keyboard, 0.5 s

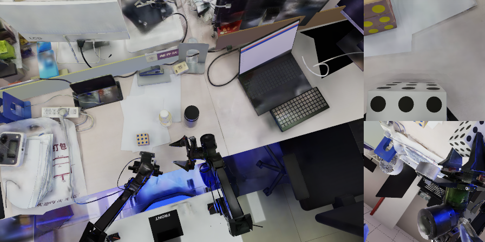R -35 1227 94, -94 35 3, 19 57 -80, 87. L -164 1400 58, 10 87 49, 98 -2 -18, 57. Camera 1444, 0 98 20, 100 0 0

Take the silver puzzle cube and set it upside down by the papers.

L> f8 w1 x41
